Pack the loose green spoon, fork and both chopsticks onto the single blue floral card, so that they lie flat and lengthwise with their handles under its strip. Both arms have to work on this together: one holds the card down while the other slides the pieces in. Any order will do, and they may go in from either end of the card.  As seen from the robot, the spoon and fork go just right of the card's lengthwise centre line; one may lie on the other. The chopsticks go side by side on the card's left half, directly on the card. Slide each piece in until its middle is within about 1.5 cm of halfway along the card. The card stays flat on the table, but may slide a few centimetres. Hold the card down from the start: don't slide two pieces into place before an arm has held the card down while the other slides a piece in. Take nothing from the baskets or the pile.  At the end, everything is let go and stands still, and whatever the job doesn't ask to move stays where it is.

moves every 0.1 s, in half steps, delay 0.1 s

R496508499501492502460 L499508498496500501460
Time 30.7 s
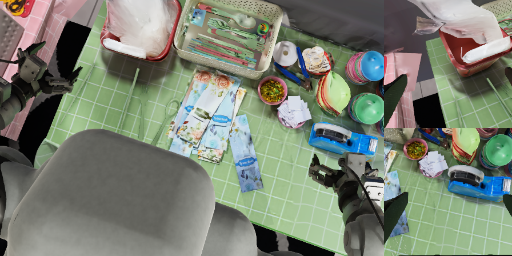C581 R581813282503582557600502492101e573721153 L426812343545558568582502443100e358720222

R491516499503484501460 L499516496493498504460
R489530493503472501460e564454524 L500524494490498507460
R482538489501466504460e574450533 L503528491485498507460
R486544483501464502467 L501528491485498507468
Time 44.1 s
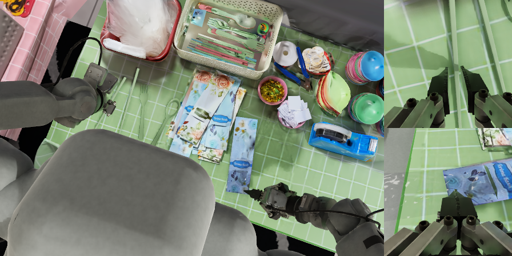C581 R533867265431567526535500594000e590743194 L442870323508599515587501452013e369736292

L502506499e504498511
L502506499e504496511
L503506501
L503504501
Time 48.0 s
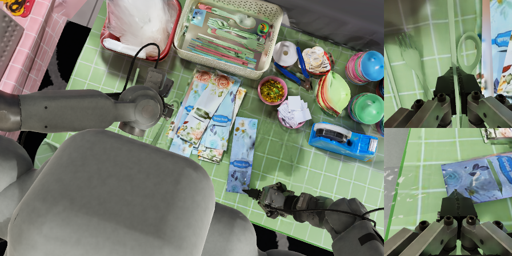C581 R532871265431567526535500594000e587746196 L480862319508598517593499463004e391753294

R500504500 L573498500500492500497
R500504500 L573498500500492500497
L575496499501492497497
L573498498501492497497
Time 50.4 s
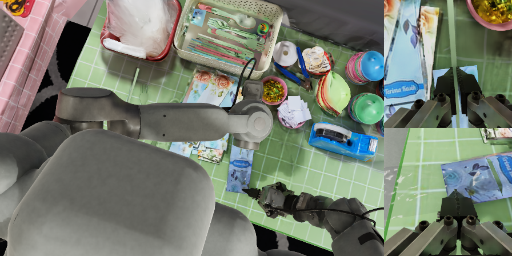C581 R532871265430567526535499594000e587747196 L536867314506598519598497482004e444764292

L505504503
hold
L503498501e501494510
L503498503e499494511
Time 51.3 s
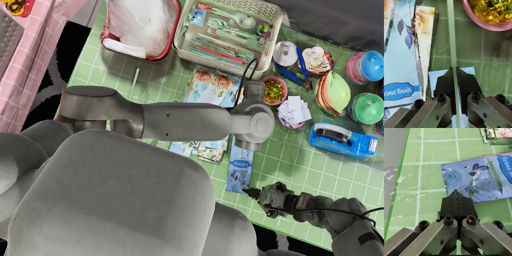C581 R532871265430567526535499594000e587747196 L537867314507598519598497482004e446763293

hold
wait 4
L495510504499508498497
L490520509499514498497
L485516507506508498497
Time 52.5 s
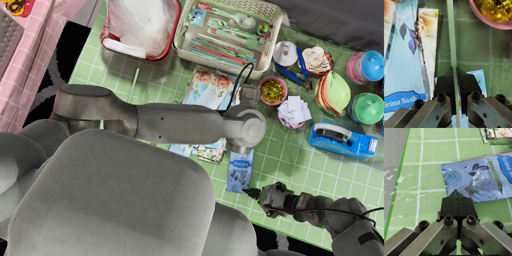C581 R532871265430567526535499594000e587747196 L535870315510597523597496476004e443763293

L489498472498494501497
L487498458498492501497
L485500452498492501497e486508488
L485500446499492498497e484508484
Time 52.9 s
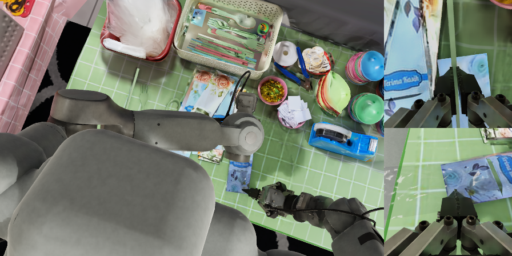C581 R532871265430567526535499594000e587747196 L532870309508597523598496481004e441765291

L483500447500494500497
L490500461
L496498468497498499497
L495498472499496498497
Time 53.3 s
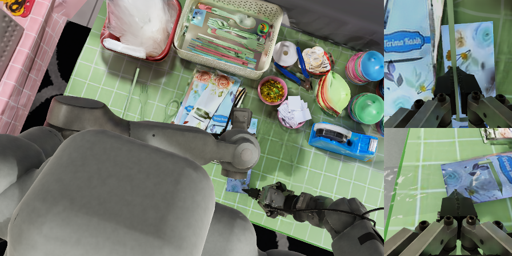C581 R532871265430567526535499594000e587747196 L529870301507597522599496485004e439766289

L494500468498496501497
L495500472
L499500477
L502500479497500499497
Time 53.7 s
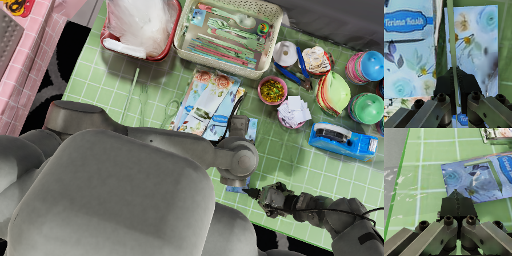C581 R532871265430567526535499594000e587747196 L528871296506597522599496487004e438767287

L500500481
L501500483
L499502484498500501497
L500500485e504498505
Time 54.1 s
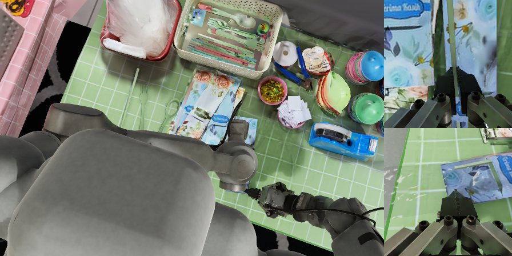C581 R532871265430567526535499594000e587747196 L528871293507598521599496488004e437767286

L501498489e504498507
L503498497
L503498497
L504498499
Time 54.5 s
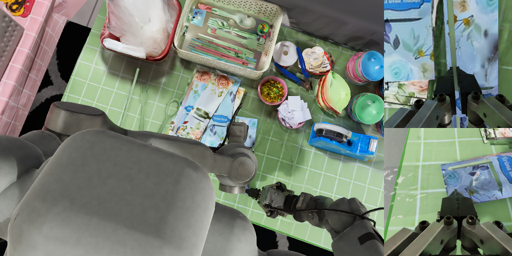C581 R532871265430567526535499594000e587747196 L527871292506598520599496488004e437767286

L504498499
L503498497
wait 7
L500500500500500500514
L500500500500500500507
hold
hold
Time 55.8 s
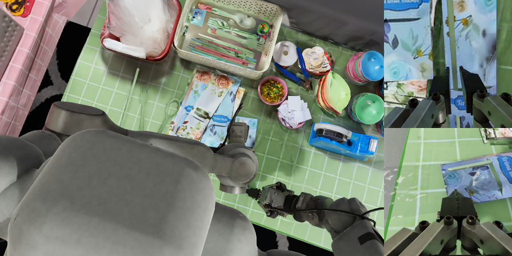C581 R532871265430567526535499594000e587747196 L528871292506598520599496488011e438767286

L500492500
L500486500
L495468506
L488454510498502501500
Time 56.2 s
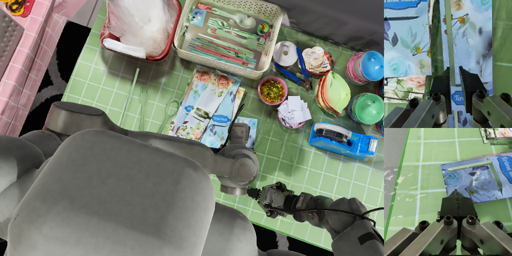C581 R532871265430567526535499594000e587747196 L528869291506598520599496487010e437767287

L476446518498504501518
L466446525500506500518
L448464533500504500514
L440480536500504500500
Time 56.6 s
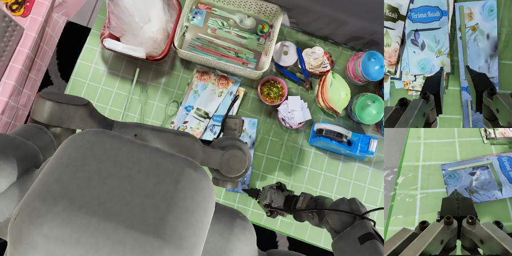C581 R532871265430567526535499594000e587747196 L522859294506598519599497484025e429765291

L436488537
L438492537500504500500
L438496537
L434498538501502502500
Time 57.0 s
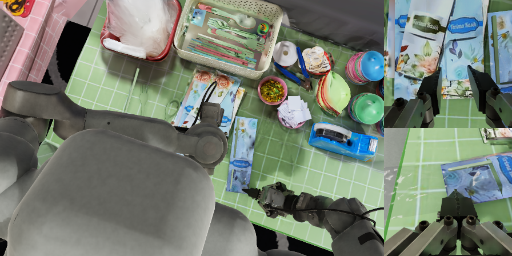C581 R532871265430567526535499594000e587747196 L509858300506598519598498481028e417762296

L436498537499504503500
L436496537
L433496540500502500500
L434498538
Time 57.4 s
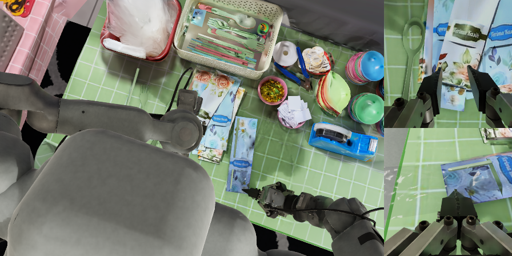C581 R532871266430567526535499594000e587747196 L496858307505598518598499479028e405757299

L435498540501504502500
L434498538
L436498537500504500500
L434498536
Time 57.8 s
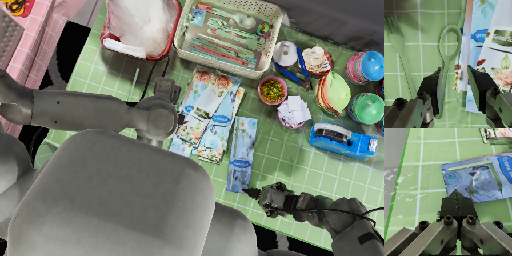C581 R532871266430567526535499594000e587747196 L484858313505598517597499477028e395751301

L433496540501502502500
L434496538
L440498536500502500500e455472489
L445498532e460478487
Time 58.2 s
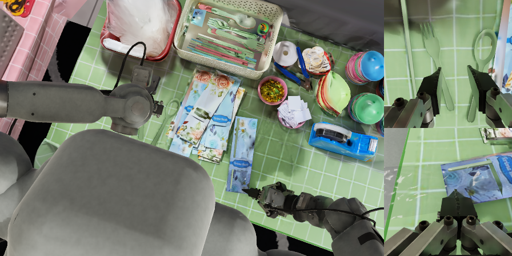C581 R532871266430567526535499594000e587747196 L470857320505598517597499474028e384744302

L457498524
L478498516
L479498513501502502500
L479500513
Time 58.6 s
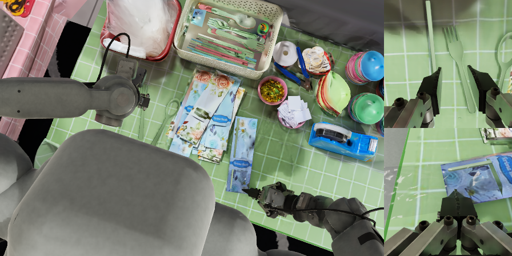C581 R532871266430567526535499594000e587747196 L463857323505599516596500474028e379740300

L476498518
L481498514
L481498514
L483500514
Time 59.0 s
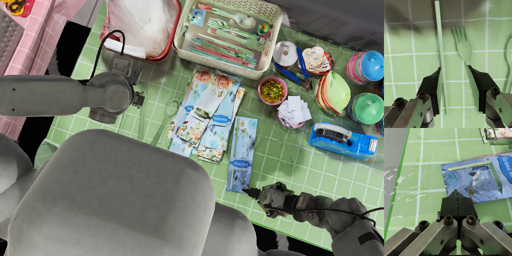C581 R532871266430567526535499594000e587747196 L459857324505599516596500473028e377738300

L484498516
L484498516
L488498514
L492500509
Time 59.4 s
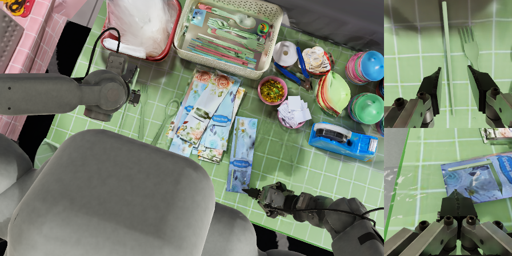C581 R532871266430567526535499594000e587747196 L457857326505599516596500473028e376737300

L496498508
L496498508
L496498508
L496500508
L497500505
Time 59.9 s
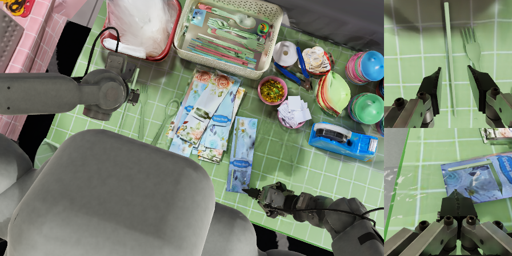C581 R532871266430567526535499594000e587747196 L457857326505599516596500473028e375737300

L497500505
hold
hold
hold
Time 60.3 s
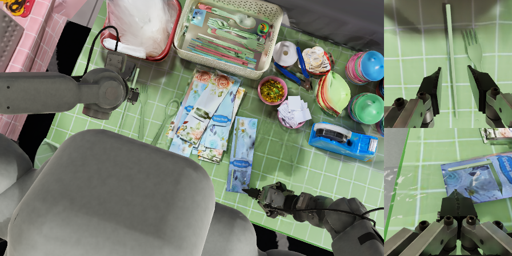C581 R532871266430567526535499594000e587747196 L456857327504599517596500473028e375737300

hold
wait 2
L500522500500500500485
L498542501500498500485
L498548494500498500489
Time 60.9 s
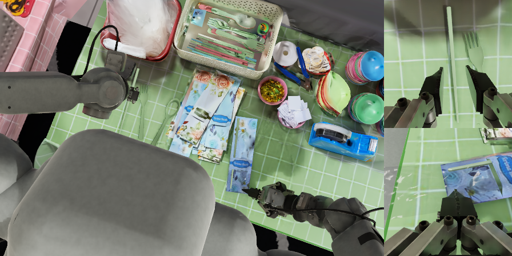C581 R532871266430567526535499594000e587747196 L456858328505598517596500473025e376737300

L498532492
L498524492
L501524496
L501526491
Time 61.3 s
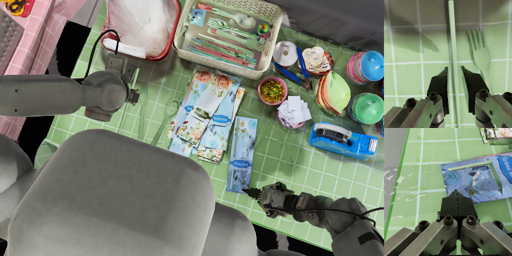C581 R532871266430567526535499594000e587747196 L456866328505598518597500474014e378740299

L500520494
L500516494
L503516495
L504514492
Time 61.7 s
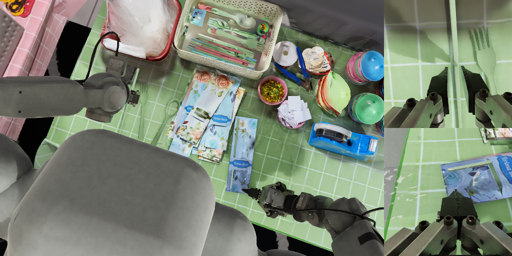C581 R532871266430567526535499594000e587747196 L456869328505598517597500474014e379741299

L502510493
L500508494
L502510493
L504510492
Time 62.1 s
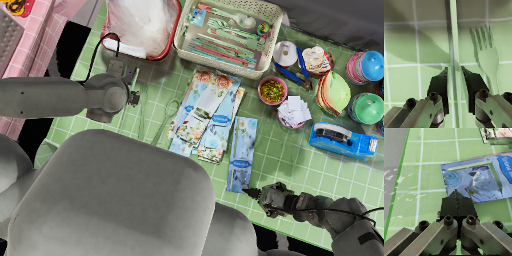C581 R532871266430567526535499594000e587747196 L456871328504598517597500474014e380742299

L504506492
L502504493
L502502493
L502502493
L503502495
L503502495
L503502495
L503502495
L503502495
L503502495
L503502495
L503502495
L501502496
L501502496498500501487
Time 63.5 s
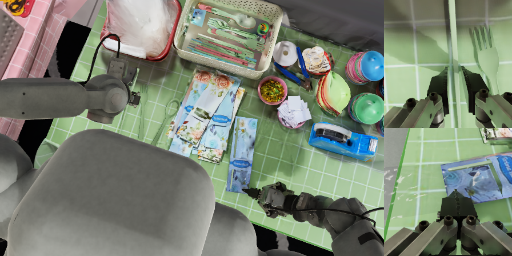C581 R532871266430567526535499594000e587747196 L456872328504598518597500474014e381743299

L501502496498500501487
L501500496498500501493
hold
hold
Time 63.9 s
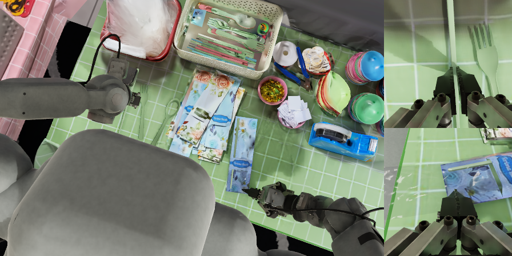C581 R532871266430567526535499594000e587747196 L456872327504598517597500474004e381743299

hold
L502486499
L504472499
L521456502501498497497
L539446504
L563458501
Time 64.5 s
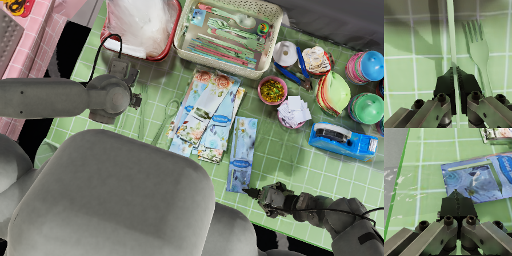C581 R532871266430567526535499594000e587747196 L457868325504599516597501474004e380742299

L577474498503498497497
L578484494
L574490495503498495497e541536491
L573494498e544538486
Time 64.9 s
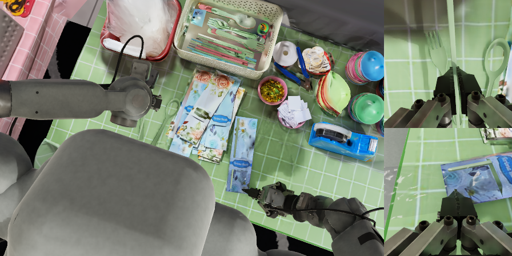C581 R532871266430567526535499594000e587747196 L472862323505598517597499475004e387747300

L567498493
L570498495501496497497
L571498500
L570498503
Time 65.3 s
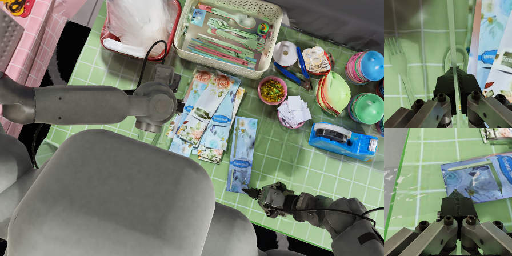C581 R532871266430567526535499594000e587747196 L486862320506598517597498476004e397754299

L570498503501496497497
L571498498e558528486
L568498497e558528484
L570498495501496497497
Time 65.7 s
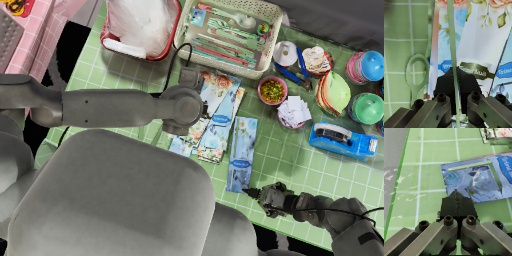C581 R532871266430567526535499594000e587747196 L501862319507598517597497477004e409759298

L568500497
L567500500
L568498502504496499497
L565500500
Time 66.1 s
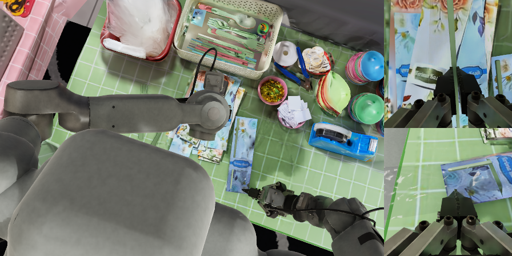C581 R532871266430567526535499594000e587747196 L516862316508598517598495479004e422763296

L568504495
L561504500502498499497
L537504503
L527512504
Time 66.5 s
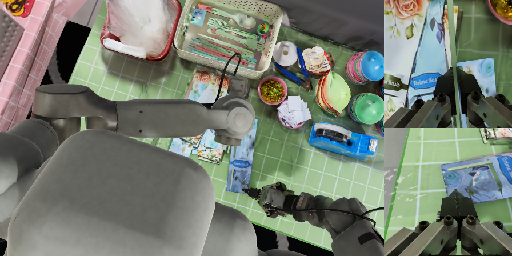C581 R532871266430567526535499594000e587747196 L529862314509598518598495479004e434764294

L525518505502498499497
L527518504
L518516505
L513512506e520492510
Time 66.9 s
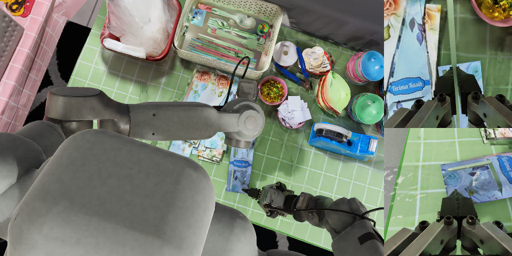C581 R532871266430567526535499594000e587747196 L534865313509598518598494480004e440764293

L506510506e513492515
L503510510
L502512508
L504512505
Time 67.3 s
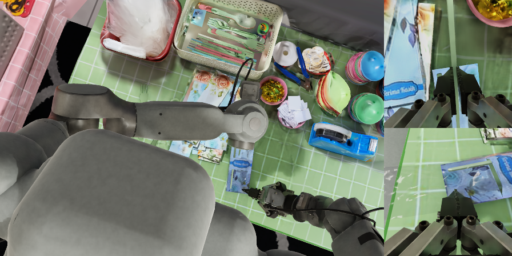C581 R532871266430567526535499594000e587747196 L535867313509598518598495480004e442763294

L502514506
L500508506
L498502507
L500500506
